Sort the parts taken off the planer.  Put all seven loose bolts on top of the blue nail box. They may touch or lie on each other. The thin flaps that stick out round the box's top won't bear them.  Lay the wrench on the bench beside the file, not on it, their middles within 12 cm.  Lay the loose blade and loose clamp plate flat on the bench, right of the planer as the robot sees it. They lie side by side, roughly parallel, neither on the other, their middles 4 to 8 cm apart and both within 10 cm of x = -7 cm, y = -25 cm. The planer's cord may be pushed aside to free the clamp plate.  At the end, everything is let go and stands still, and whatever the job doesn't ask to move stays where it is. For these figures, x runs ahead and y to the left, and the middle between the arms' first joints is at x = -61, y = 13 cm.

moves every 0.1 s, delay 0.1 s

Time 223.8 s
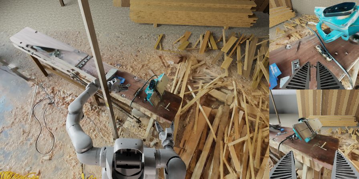C556 R564797375504539592600500495119e537743216 L488819470573559535543500410018e410726367

L482497528502484497490
L482498527501485497490
L482498528501485496490
L482500529502484497490
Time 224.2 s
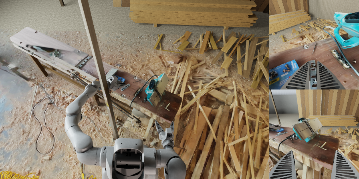C556 R564797375504539592600500495119e537743216 L481817482566554552562500422018e407727366

L482501528502484497490
L484502527502485497490
L485503526502486497490
L492503516502491498490
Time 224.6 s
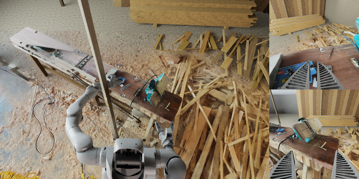C556 R564797375504539592600500495119e537743216 L474817494554550567578500437018e408730365

L494503514502493498490
L493503516502492498490
L493503515502492498490
L496502512501494499490
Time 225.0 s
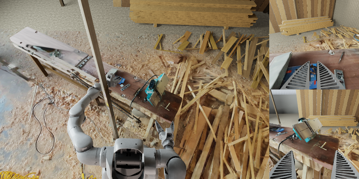C556 R564797375504539592600500495119e537743216 L470818500547548574584500446018e411733366

L498501508501496499490
L500503505
L499506503
L501506502
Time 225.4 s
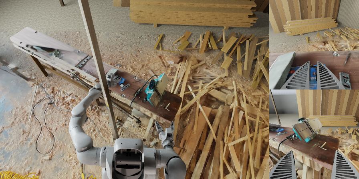C556 R564797375504539592600500495119e537743216 L469820503545547576586500449018e413735366

L502505501500499499490
L502505501
L500504502
L501503503501499500490
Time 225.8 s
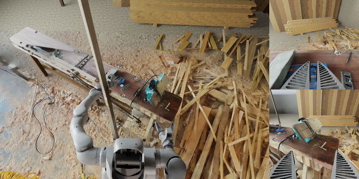C556 R564797375504539592600500495119e537743216 L469823503544547576587500450018e416736367

L502502502
hold
hold
hold
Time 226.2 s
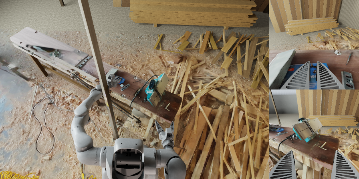C556 R564797375504539592600500495119e537743216 L469823503544547577587500450018e417737367

hold
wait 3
L500500500500500500514
L500500499500500500511
L500500499500500500510
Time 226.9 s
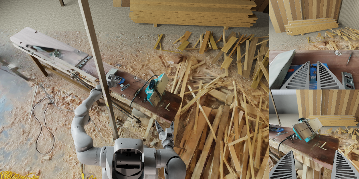C556 R564797375504539592600500495119e537743216 L470823504544546577587500451027e417737367

L500501500
hold
hold
L504489496500502500500
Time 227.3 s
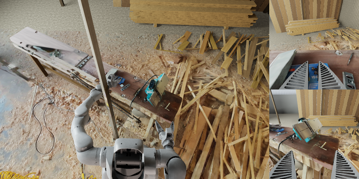C556 R564797375504539592600500495119e537743216 L469823504543546577587500451027e416736367

L506478494500503500500
L510480487499506500500
L516486479498510501500
L520494474497512501500
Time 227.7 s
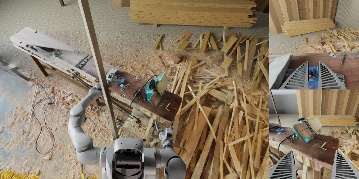C556 R564797375504539592600500495119e537743216 L476817497552548571581500441027e410733365

L521495475498512501500
L521498475498513502500
L522499474498513502500
L522500475499512501500
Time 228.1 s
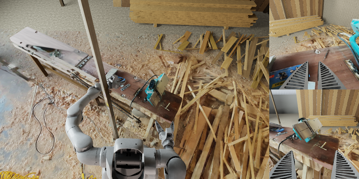C556 R564797375504539592600500495119e537743216 L484816487561550561570500429027e407730365

L523501475499512501500
L523500475499513502505
L524499476499513502505
L526500476499513501505
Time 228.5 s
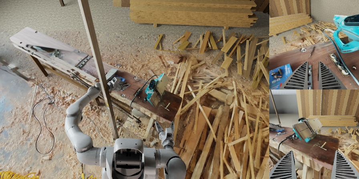C556 R564797375504539592600500495119e537743216 L492818476570553548556500417030e407729365

L525501476499512501500
L525502476499512502500
L525502475499513502500
L525503476500513501500
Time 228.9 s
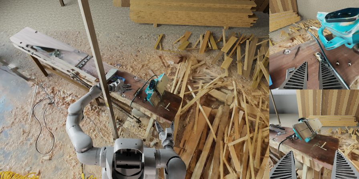C556 R564797375504539592600500495119e537743216 L501820465576556534541500409032e410728367

L524504477500511501500
L516502486500507501500
L513501488500506501500
L513502487500506501500
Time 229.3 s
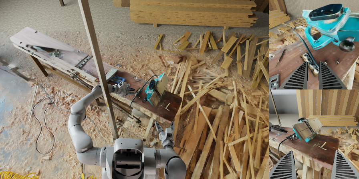C556 R564797375504539592600500495119e537743216 L508821458578557525530500405032e414729368

L514503486499506501500
L510502491500505500500
L508501493500503500500
L507503492
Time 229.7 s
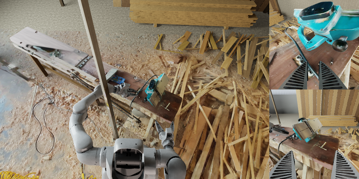C556 R564797375504539592600500495119e537743216 L512822454580557519524500403032e416729369

L506504492499501501500
L503504495
L503503496
L503503496500501500500
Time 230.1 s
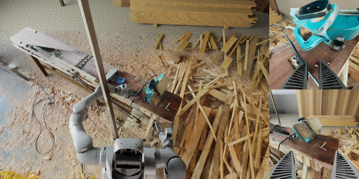C556 R564797375504539592600500495119e537743216 L515823451579558518522500403032e416729369

L502503496
L503503495
L503502496
L500502498
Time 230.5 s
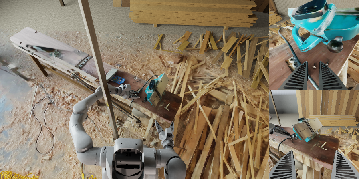C556 R564797375504539592600500495119e537743216 L516824450580558518521500402032e416730369

L499502499
L498502499
L498502500
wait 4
L502507500500500501496
L505511501
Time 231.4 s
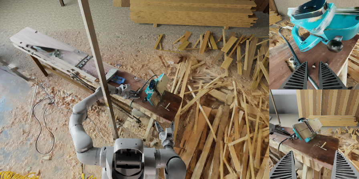C556 R564797375504539592600500495119e537743216 L516825450579558518522500402032e417730369

L506511501
L505507500
L505505499
L505505500
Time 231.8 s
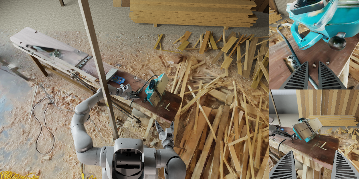C556 R564797375504539592600500495119e537743216 L517829450579559518522500402029e420732370

L504505500
L504504499
L504504499
L503505499
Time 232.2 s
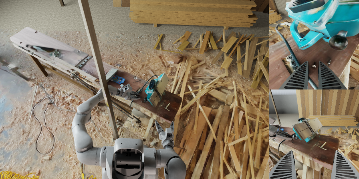C556 R564797375504539592600500495119e537743216 L519830450579558518522500402029e422733370

L502504499
L500503499
L499503499
L499502499500501500472
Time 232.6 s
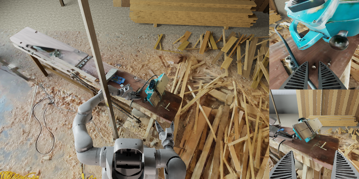C556 R564797375504539592600500495119e537743216 L519831450579558518522500402020e424734370

L499502499500501500472
L501500499500500500490
L501500499500500500490
L499500500500500500490
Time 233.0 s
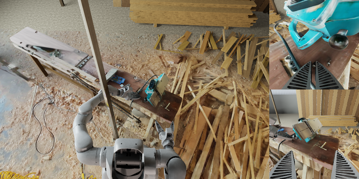C556 R564797375504539592600500495119e537743216 L519831450579558517521500402010e424734370

hold
hold
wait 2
L498488501500499500490
L496476503500498499490
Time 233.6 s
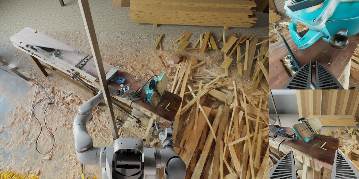C556 R564797375504539592600500495119e537743216 L519830450579558518521500402010e421733369

L486473515500493498490
L478477524501489498490
L474484525501487499490
L474487525501486498490
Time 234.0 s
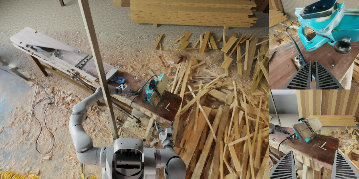C556 R564797375504539592600500495119e537743216 L512823457577557528533500406010e414730368

L473489525501486498490
L472492524500486498490
L472493524500486498490
L473495524501486498490
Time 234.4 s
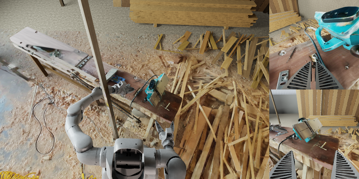C556 R564797375504539592600500495119e537743216 L502819467572555543551500414010e407729365

L473496524501486498490
L473496523501486498490
L473496523501486498490
L474497523501486498490
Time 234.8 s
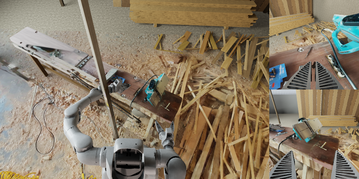C556 R564797375504539592600500495119e537743216 L490818479562552559569501428010e403730363

L474497523501486498490
L474498523501486498490
L474499523501486499490
L474499524501486499490
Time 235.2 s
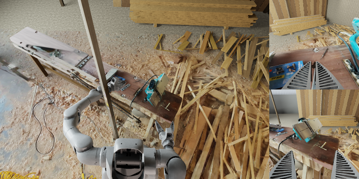C556 R564797375504539592600500495119e537743216 L480817488551550570581501441010e403732362

L476499524501487498490
L477501523501487498490
L486499515501491499490
L490500512501493499490
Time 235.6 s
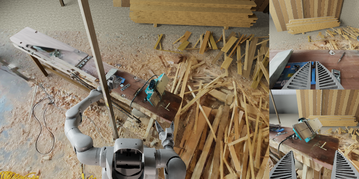C556 R564797375504539592600500495119e537743216 L471818496539549578589501455010e405734363

L488500513502493498490
L489501513502493498490
L491501511501494499490
L496499507500496499490
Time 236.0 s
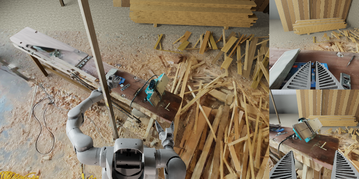C556 R564797375504539592600500495119e537743216 L467820501533547582593501463010e407736363

L499500504
L499503503
L499504503
L500503503501499499490
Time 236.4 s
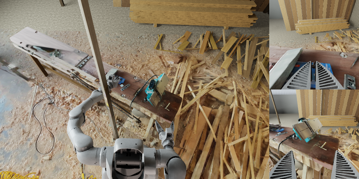C556 R564797375504539592600500495119e537743216 L466821502531547582593500464010e409737364

L501503502
L501504502
L499504502501499500490
L501502501
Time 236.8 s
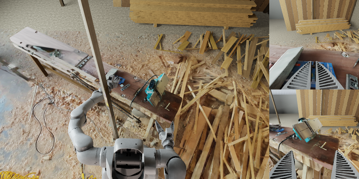C556 R564797375504539592600500495119e537743216 L465823503531546583594500465010e411738364

hold
hold
hold
hold
hold
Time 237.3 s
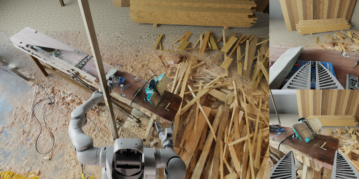C556 R564797375504539592600500495119e537743216 L465824503530546583594500466010e411738364

hold
L500499501500500500514
L500500501500500500511
L500499500500500500509
hold
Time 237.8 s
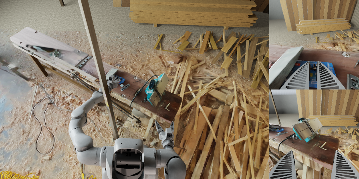C556 R564797375504539592600500495119e537743216 L465824503530546583594500466019e411738364

hold
hold
L502489498
L504479495499502500500
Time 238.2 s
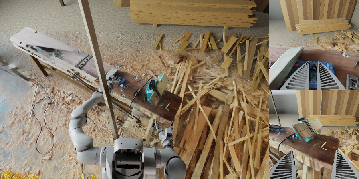C556 R564797375504539592600500495119e537743216 L466822502530546583594501466019e410737364

L511482486499507500500
L516487479500509500500
L520495474500511500500
L521499472499512501500
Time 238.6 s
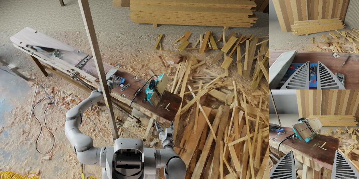C556 R564797375504539592600500495119e537743216 L473817495540546579589500455019e403734361

L520501473499513501500
L521500473499514500500
L521499474499515500500
L522498475499516500500
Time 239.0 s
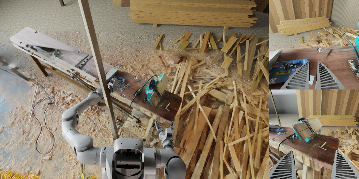C556 R564797375504539592600500495119e537743216 L481818483554548569578500438019e399732360

L522497476499516500506
L521498478499517501506
L522498478498517501507
L524497478499517500500
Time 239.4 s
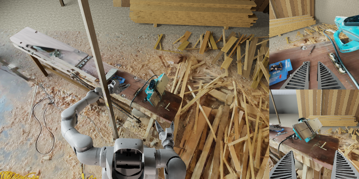C556 R564797375504539592600500495119e537743216 L490818472569551552561499421025e400731361

L526497477499517500505
L525498477499517501500
L526497478500517501505
L526497478500516500500
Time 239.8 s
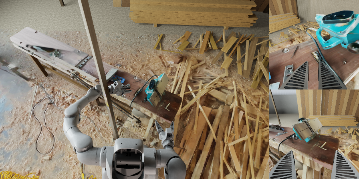C556 R564797375504539592600500495119e537743216 L500818460580552531537498407031e407730365

L526498476500514500505
L526499476501514500500
L526500475501513500500
L525500477501512500500
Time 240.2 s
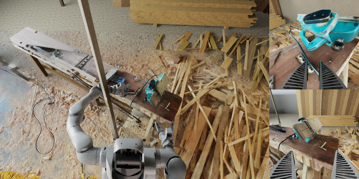C556 R564797375504539592600500495119e537743216 L508819451583552518522499402034e412730367

L516499485501508500500
L513501488501506500500
L513504486500505500500
L514505485500505500500
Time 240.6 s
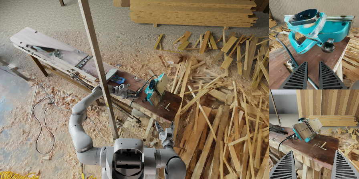C556 R564797375504539592600500495119e537743216 L514819445585552510512500401034e415731368

L511505488500505500500
L509505490500503500500
L506507493
L504507493
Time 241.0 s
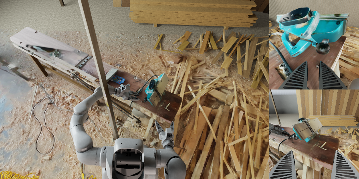C556 R564797375504539592600500495119e537743216 L518821441585552507508500400034e417732369

L502507495
L502506496
L503506496
L504505495
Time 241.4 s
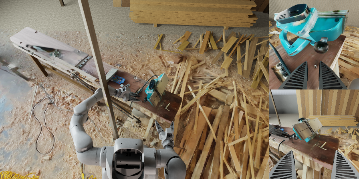C556 R564797375504539592600500495119e537743216 L518823440585552507509500400034e417733368

L504505495500501500500
L502503497
L501502498
L500501498
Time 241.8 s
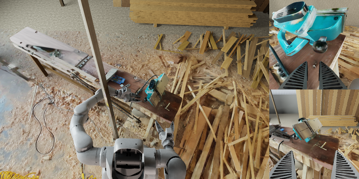C556 R564797375504539592600500495119e537743216 L519824439585552507508500400034e418734368

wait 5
L504505499500501500496
L507510500
L506507500
L506506499
